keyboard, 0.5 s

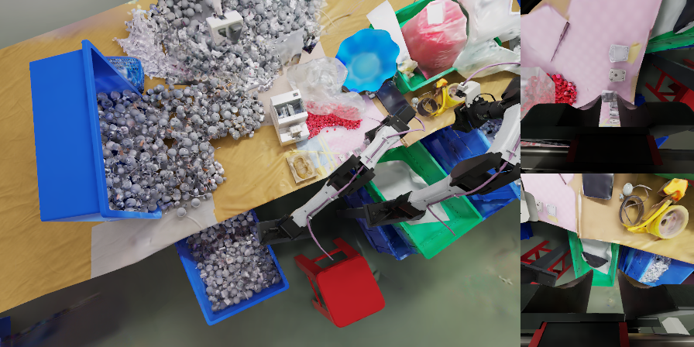R 744 926 346, -17 94 28, 78 -4 62, 50. L 470 1079 315, 21 97 13, 41 4 -91, 31. Camera 1117, 0 99 16, 100 0 0

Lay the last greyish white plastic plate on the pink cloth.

L> d1 f8 x11
